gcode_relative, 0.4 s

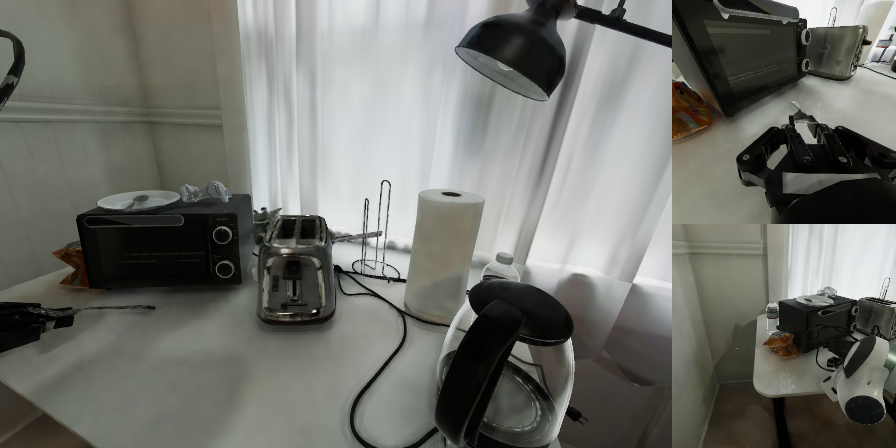R 391 360 51, 86 -40 -31, -42 -91 -1, 26. Camera 152 -275 416, 89 31 -34, 34 -94 2

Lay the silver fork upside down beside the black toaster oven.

G91 G1 X-2.3 Y1.5 Z-8.4 A0.7 B2.0 C-0.2 S0.0
